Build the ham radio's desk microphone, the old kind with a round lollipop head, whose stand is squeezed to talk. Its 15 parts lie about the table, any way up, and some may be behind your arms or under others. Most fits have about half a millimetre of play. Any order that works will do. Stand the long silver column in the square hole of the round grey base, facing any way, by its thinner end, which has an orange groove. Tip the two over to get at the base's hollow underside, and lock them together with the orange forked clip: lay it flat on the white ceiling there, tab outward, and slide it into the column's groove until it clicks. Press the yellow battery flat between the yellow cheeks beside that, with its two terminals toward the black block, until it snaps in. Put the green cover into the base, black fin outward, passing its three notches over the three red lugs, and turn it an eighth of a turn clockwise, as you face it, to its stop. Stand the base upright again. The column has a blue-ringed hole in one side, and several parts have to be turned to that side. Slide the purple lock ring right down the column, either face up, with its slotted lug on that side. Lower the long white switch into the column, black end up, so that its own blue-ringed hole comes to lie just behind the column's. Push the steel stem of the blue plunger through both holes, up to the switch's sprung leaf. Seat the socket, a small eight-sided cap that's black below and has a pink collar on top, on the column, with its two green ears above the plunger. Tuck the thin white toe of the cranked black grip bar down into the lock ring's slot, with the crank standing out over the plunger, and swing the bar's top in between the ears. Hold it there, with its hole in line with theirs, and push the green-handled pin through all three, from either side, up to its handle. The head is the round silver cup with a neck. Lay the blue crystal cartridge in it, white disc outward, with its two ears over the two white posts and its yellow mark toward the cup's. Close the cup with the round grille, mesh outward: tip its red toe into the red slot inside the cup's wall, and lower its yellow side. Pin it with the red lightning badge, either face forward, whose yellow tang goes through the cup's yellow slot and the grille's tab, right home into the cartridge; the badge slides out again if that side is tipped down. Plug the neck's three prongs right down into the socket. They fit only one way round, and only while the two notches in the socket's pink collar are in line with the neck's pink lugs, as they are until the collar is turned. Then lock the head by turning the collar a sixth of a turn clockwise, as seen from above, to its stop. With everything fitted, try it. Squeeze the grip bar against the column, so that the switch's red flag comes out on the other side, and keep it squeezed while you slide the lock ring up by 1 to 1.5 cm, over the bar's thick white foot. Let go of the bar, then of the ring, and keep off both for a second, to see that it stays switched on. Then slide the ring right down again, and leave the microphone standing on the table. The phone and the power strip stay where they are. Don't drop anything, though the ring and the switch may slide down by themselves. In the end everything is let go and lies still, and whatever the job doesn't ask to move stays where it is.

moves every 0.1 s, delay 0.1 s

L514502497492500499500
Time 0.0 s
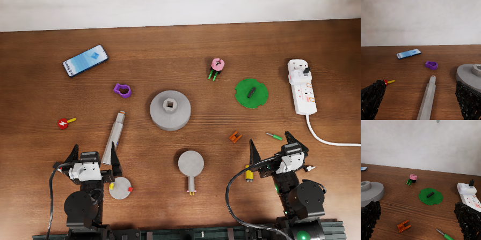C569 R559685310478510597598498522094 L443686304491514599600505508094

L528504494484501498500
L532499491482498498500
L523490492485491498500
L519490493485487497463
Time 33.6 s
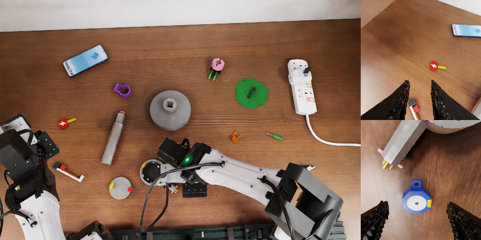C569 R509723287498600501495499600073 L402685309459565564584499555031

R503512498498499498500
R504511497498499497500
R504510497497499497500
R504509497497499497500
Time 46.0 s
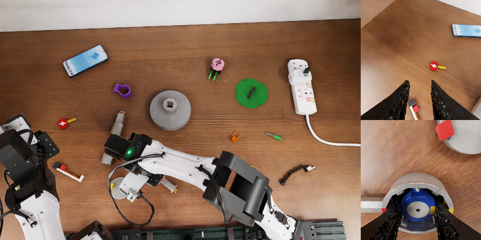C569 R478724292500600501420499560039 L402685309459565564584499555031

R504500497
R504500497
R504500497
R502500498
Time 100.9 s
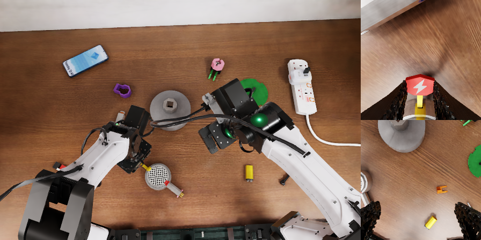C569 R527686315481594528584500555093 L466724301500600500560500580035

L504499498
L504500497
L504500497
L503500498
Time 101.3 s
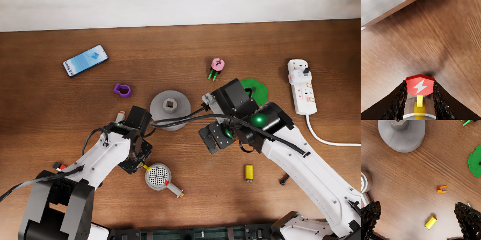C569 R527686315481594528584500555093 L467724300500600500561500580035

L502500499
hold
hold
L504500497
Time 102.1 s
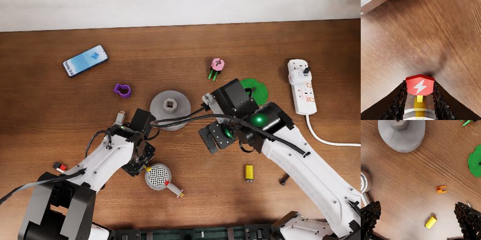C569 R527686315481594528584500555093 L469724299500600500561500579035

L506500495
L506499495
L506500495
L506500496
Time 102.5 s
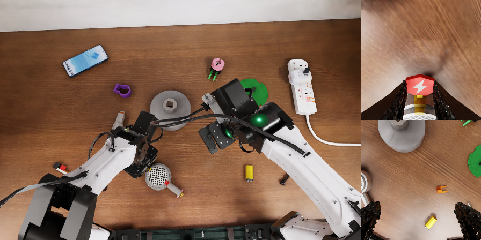C569 R527686315481594528584500555093 L471724297500600500561500579035

L504500497
L501500499
hold
hold
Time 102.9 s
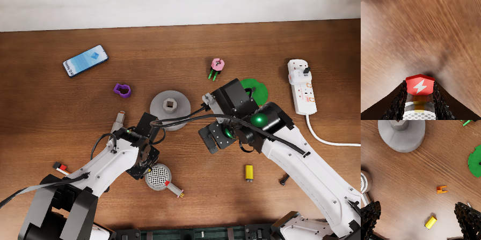C569 R527686315481594528584500555093 L472724296500600500560500580035

L500500500500499500514
L500500500500500500512
L502489505502500499508
L505479510503500498500
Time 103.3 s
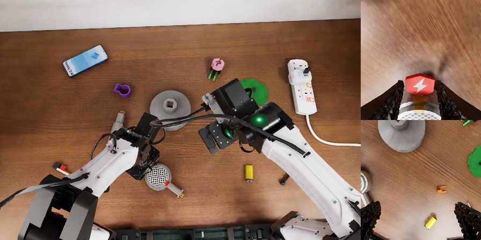C569 R527686315481594528584500555093 L472724297500600500560500580046

L503471506502500499500
L501466503501500500500
L501475503
L503485507
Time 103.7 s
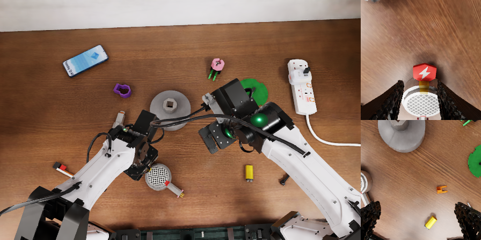C569 R527686315481594528584500555093 L471717295499600499560501580046

L504493507
L503494506
L503494506
L503494507
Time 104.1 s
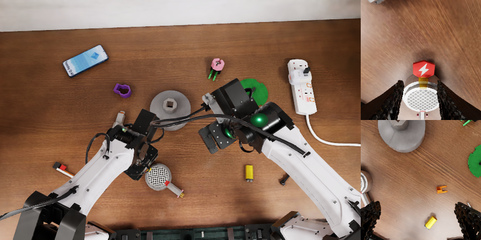C569 R527686315481594528584500555093 L472715295499600500560500580046

L502495506
L501498503
hold
hold
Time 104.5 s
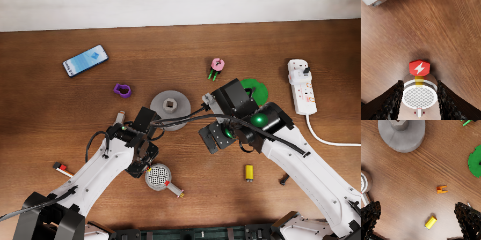C569 R527686315481594528584500555093 L472714297500600502560499580046

hold
L492502505498507500500
L484503510497515501500
L480502514497522501516
L478501514498527501516
L479499515499530500508
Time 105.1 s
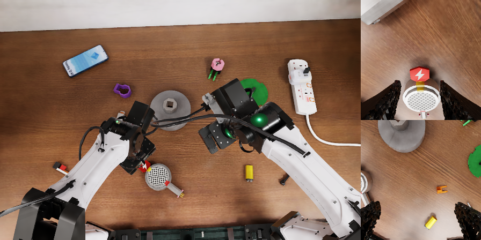C569 R527686315481594528584500555093 L469713300500600500569500573057

L480498515499531500500
L480499515499532500500
L480499514499532501500
L479499514499532501500
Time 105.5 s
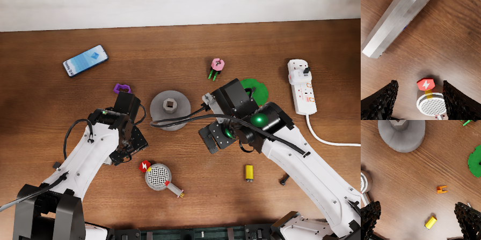C569 R527686315481594528584500555093 L462711305501600501586499552061

L479499514499532501500
L479500515499532500500
L479500515499532500500
L479500515499532500500
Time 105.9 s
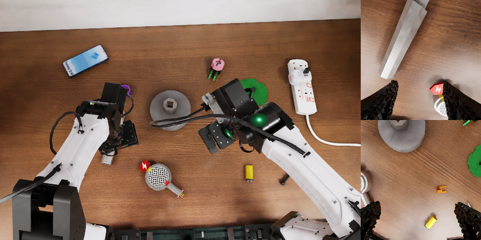C569 R527686315481594528584500555093 L456709310501600501597499526061

L479500514499532500500
L480500513499530500500
L483501512498527500500
L486502510498523500500
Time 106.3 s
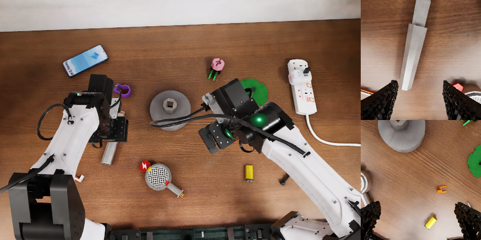C569 R527686315481594528584500555093 L449708315501600501600499498061

L490507506499517500500
L493511503499511500500
L495514500498507500500
L496516500498505500500
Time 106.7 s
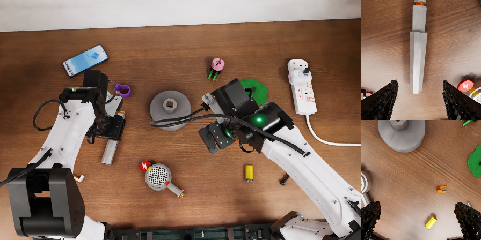C569 R527686315481594528584500555093 L447708317501600501598499482061

L496518498498504500500
L495518496497503500500
L495517493496502500500
L496516491496501500500
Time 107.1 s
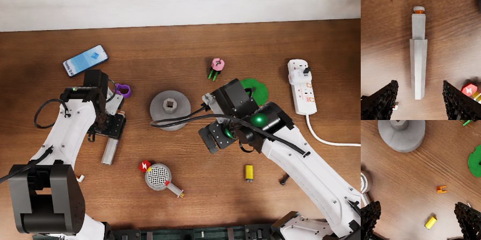C569 R527686315481594528584500555093 L447709319501600503598500479061

L496514491496501500500
L496514491496500500500
L496513492496500500500
L496513491496500500500
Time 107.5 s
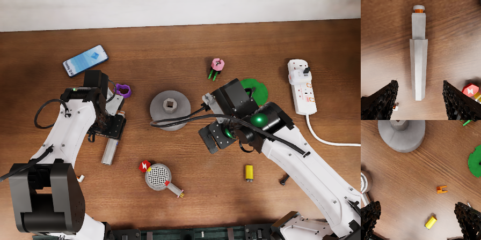C569 R527686315481594528584500555093 L447710319501600503598500479061

L497510493497500500500
L499506496
L500503499
hold
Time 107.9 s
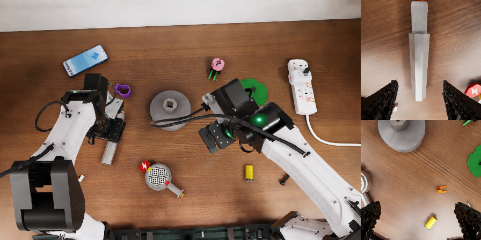C569 R527686315481594528584500555093 L446713317501600500598499479061

hold
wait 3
L499508500
L499517501
L499515499
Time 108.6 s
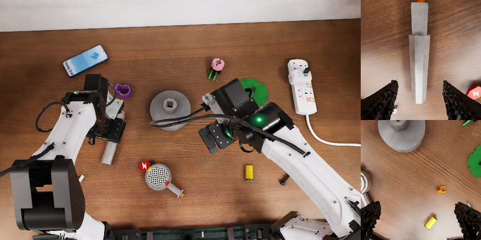C569 R527686315481594528584500555093 L446715318501600501598499479061

L499514498
L499512500
L499512500
L499512499
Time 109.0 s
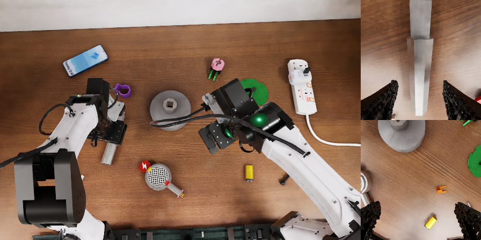C569 R527686315481594528584500555093 L446720318501600500598499479061

L499510499
L499508500
L500507499
L500507500
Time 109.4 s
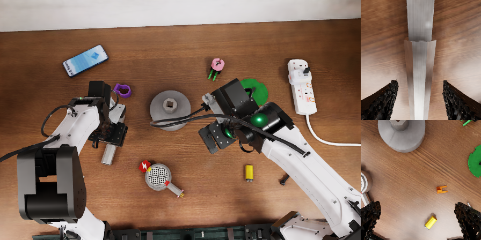C569 R527686315481594528584500555093 L446723318501600500598499479061

L500507499
L500506499
L500503499
hold
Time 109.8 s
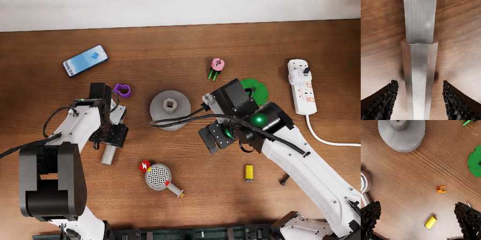C569 R527686315481594528584500555093 L446725317501600500598499479061

hold
hold
L500500500500500500460
L499500500500500501460
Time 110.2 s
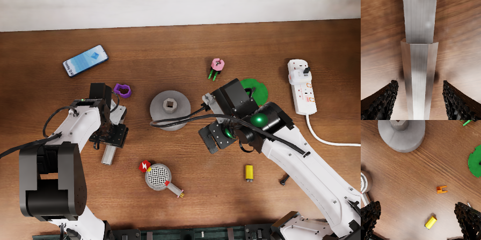C569 R527686315481594528584500555093 L446726317501600500598499479051

L500500501500500501475
L500500500500500500487
L500500500500500500487
L500500500500500500487
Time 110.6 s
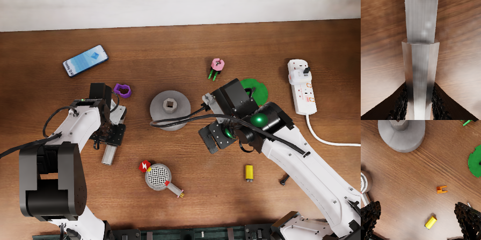C569 R527686315481594528584500555093 L446726317501600500598499479030

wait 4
L499483507503505500490
L498466514506509501490
L497465515506517501490
L496467519508522501490
L495470518509526500490
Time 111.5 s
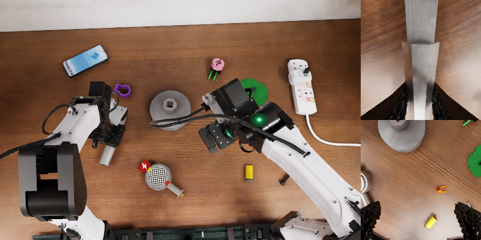C569 R527686315481594528584500555094 L446723316501600496595498470030

L494472514507528500490
L494473515507529500490
L494473516508529500490
L494477515508530500490
